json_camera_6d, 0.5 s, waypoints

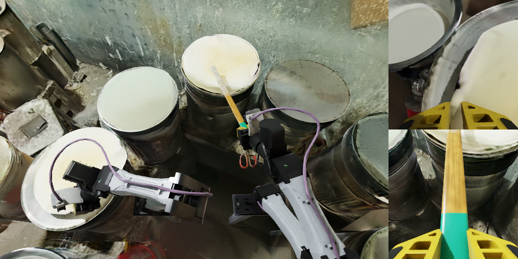R 184 -3 767, -25 -43 87, 95 -29 13, 18. L -396 267 710, -65 65 39, -46 -74 48, 9. Camera 1694, -2 -46 -89
{"right": {"position": [0.184, -0.003, 0.767], "rotation": [-0.195, -0.858, -0.475, 0.950, -0.287, 0.127], "gripper": 0.018}, "left": {"position": [-0.396, 0.267, 0.710], "rotation": [-0.603, -0.138, -0.785, -0.460, -0.744, 0.485], "gripper": 0.009}}

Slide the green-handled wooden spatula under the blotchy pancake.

{"right": {"position": [0.139, 0.032, 0.734], "rotation": [-0.338, -0.794, -0.506, 0.825, -0.508, 0.246], "gripper": 0.000}, "left": {"position": [-0.418, 0.194, 0.646], "rotation": [-0.490, -0.103, -0.865, -0.547, -0.736, 0.398], "gripper": 0.000}}
